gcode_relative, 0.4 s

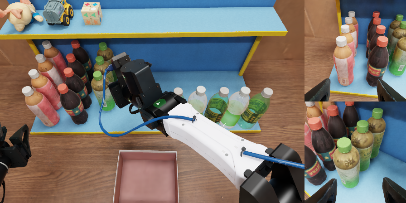R 431 81 255, 72 52 -46, 58 -81 0, 49. L 261 328 276, 96 8 -28, 8 -100 0, 50. Camera 24 -21 741, 56 0 -83, -2 -100 -1

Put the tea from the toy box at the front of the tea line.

T1 G91 G1 X-48.8 Y-106.6 Z14.7 A1.3 B-2.7 C-10.9 S62.2
T2 G91 G1 X-0.1 Y0.3 Z0.0 A0.0 B0.0 C0.1 S50.6
